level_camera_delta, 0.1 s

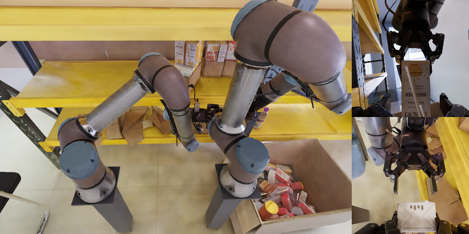R 324 624 618, -37 91 21, 13 -18 98, 51. L 272 669 634, 99 -7 -14, -13 15 -98, 77. Camera 660, 1 73 69, 100 -2 0

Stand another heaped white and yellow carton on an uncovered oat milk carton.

R500500500500500500480 L540496492499501500491
